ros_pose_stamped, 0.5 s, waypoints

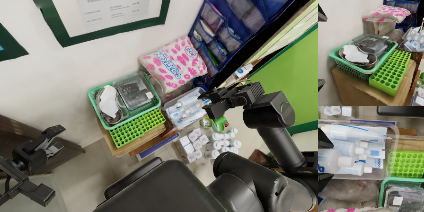R 246 -410 195, 38 11 -92, 92 6 39, 40. L 374 142 217, 39 -77 -51, -22 46 -86, 88. Camera 171 -8 750, 25 -34 -91, -51 -84 18
right_pose: {position: {x: 0.2463, y: -0.4101, z: 0.1951}, orientation: {x: 0.665, y: 0.719, z: 0.172, w: 0.104}}
right_gripper: {position: 0.0396}
left_pose: {position: {x: 0.3741, y: 0.1422, z: 0.2169}, orientation: {x: -0.197, y: 0.845, z: -0.482, w: 0.118}}
left_gripper: {position: 0.0880}

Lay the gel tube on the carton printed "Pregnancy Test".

right_pose: {position: {x: 0.2240, y: -0.6238, z: 0.1911}, orientation: {x: 0.598, y: 0.724, z: 0.255, w: 0.232}}
right_gripper: {position: 0.0000}
left_pose: {position: {x: 0.3740, y: 0.1422, z: 0.2169}, orientation: {x: -0.198, y: 0.846, z: -0.482, w: 0.118}}
left_gripper: {position: 0.0881}
